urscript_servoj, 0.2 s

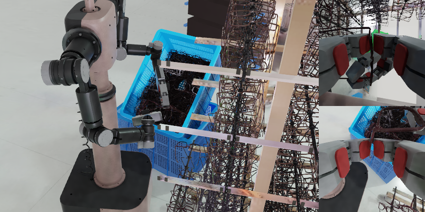R joints -83 84 -141 67 -104 47 -103, 228 61 671, -13 83 -54, 96 23 13, 9. L joints -85 -102 74 -89 -67 88 13, 336 67 742, 25 -95 -22, -6 -24 97, 10. Camera 448 -1503 1821, -8 82 -56, 100 10 0
servoj([-1.4497, 1.4579, -2.4536, 1.1687, -1.8137, 0.8268, -1.8020]) # right
rq_move(233) # right
servoj([-1.4835, -1.7841, 1.2979, -1.5620, -1.1742, 1.5421, 0.2298]) # left
rq_move(232) # left

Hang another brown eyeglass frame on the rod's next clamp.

rq_move(235) # right
rq_move(142) # left
